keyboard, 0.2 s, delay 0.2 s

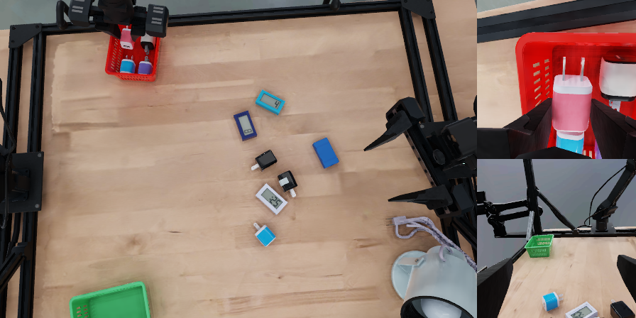R 220 502 88, -94 -2 -33, -33 8 94, 80. L -249 667 422, -14 99 -2, 99 14 -7, 27. Camera 722, 0 98 21, 100 0 0

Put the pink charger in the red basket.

L> f5 x27
